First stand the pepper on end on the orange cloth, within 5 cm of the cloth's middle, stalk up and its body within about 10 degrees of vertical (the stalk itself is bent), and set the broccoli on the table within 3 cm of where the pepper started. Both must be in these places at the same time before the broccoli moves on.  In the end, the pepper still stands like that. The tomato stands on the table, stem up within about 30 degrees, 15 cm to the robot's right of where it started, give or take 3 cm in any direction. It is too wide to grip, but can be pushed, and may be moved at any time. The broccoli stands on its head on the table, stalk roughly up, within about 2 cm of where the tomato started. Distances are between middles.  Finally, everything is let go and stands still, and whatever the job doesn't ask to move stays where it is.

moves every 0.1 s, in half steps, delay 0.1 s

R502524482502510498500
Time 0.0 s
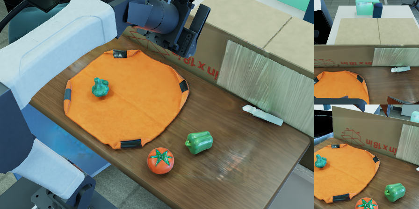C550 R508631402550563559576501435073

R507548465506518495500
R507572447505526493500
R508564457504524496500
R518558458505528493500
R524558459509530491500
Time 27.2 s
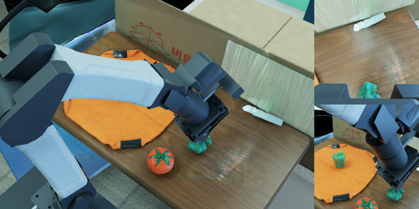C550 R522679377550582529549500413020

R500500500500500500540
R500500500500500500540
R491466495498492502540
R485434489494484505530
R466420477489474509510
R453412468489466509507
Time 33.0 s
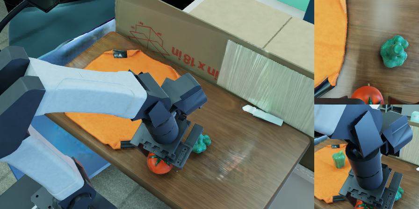C550 R500684364519594529584500446075

R498500500500498500481
R498500500500498500481
R522496482500504500493
R546494461500512500500
R545492465500510500500
R554492459498510498500
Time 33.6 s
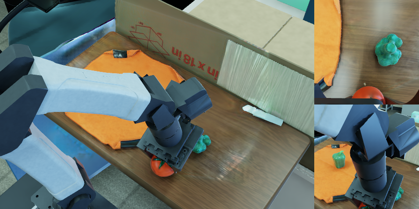C550 R503684361519594528582501442057

R560490458500508498500
R551490465500506496500
R558490460500508496500
R560490460502508496500
R555490469502506498500
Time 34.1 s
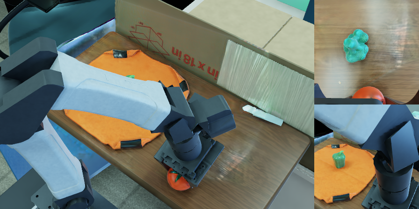C550 R512685353521594525576500435058

R557490464502508496500
R551490469502504496500
R553492467502506496500
R542492476502504496500
R536492482502502496500
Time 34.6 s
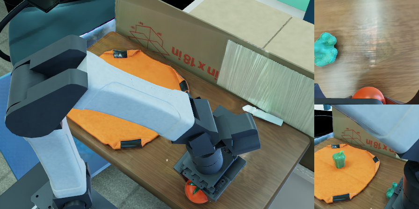C550 R521685346523595523570500429058

R535494485502502496500
R536494480502504496500
R534496481
R530496483502502496500
R531496485
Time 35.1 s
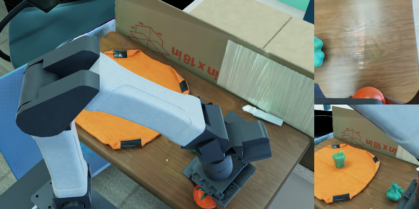C550 R525685343524594523568500427058

R529496485502502496500
R529496483
R525496486502502496500
R521496490
R517496492
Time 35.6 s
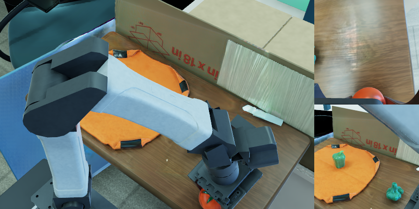C550 R527685341525594523567501426058

R516496494
R516496494
R516496494
R516496494
R512496497
R506496499
R502496502
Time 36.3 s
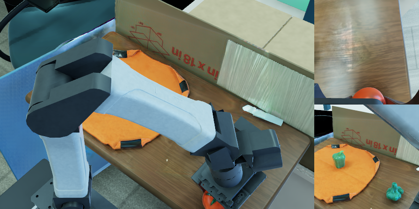C550 R529685340526594523567500425058

R500496502
R500496502
R500496502
R500496502
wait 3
R498498500500500502517
R498498500500500502517
R494450499502504498510
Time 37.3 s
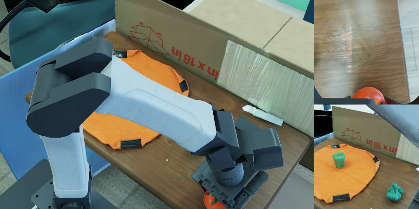C550 R530685341526594523567499426070

R487406495504508496500
R472382523509512489500
R461380554515518485500
R443430578515518490500
R438478590514516499500
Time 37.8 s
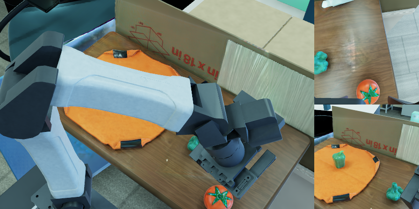C550 R529666344538589525563495423074

R440512586512518503500
R455526557507520505500
R469522553506522499500
R480516560507524491500
R479516570509524487500
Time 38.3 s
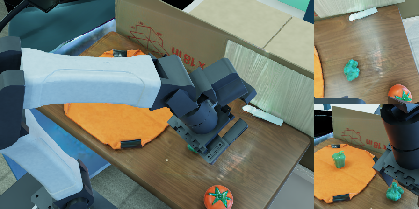C550 R520665360540587530560501420074

R484514558509520489500
R502528544507520489500
R517540532505520491500
R521548530503516492500
R517550530501512494500
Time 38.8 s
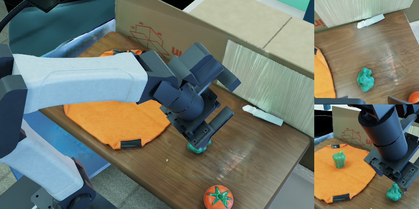C550 R517668371546583531554501416074

R514536519502510496500
R513530511500508496500
R515530507500508496500
R513534505
R506538503
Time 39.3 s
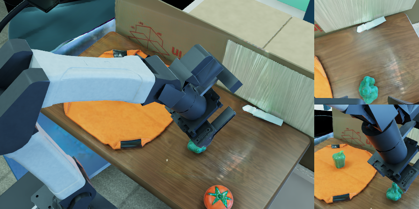C550 R520672375549581531552502414074

R504536504
R504534504
R504534504
R500532502
R498526500
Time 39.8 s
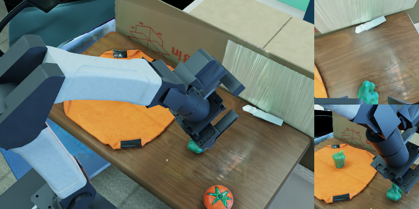C550 R522676376550581531551501414074

R494522499
R494520497
R492520497
R491522495
R491518495
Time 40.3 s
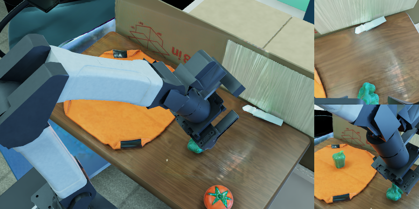C550 R522677377550581531551501414074

R496512496
hold
hold
hold
hold
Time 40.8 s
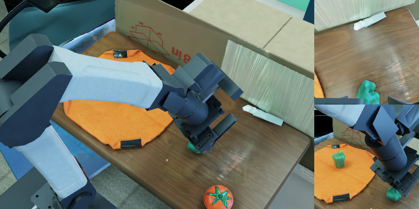C550 R522679376550582529550500413074

hold
hold
R500500500500498502460
R500500500500498502460
R500500500500498500460
R500498500500498500462
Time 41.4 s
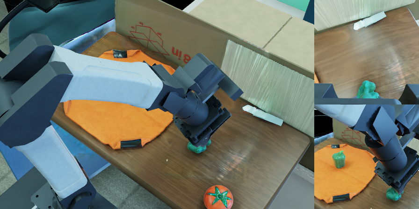C550 R522679376550582529550500413031

R500498500500500500478
R500498500500500500481
R500498500500500500482
R500498498500500500482
R489458493
R479418488
R481420490
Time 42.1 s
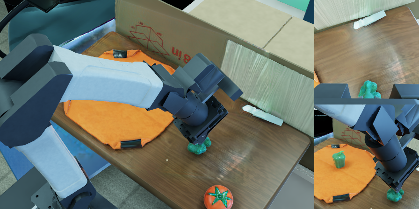C550 R521678376549583528550500413019

R491436495
R491476495
R487500491497500506490
R491500495
R496496496
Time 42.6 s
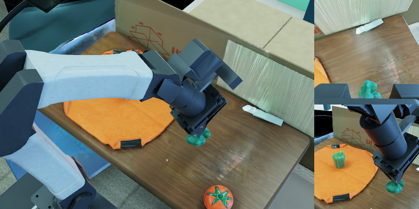C550 R519669375550581529550501413019

R498494500
R500494502
R502492504
R504492504
R504492504
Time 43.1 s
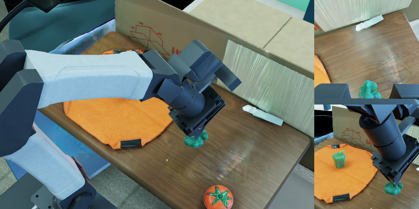C550 R518670374549582528550500413019

R504494502
R502496502
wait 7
R475498486
R449496471
R423500457
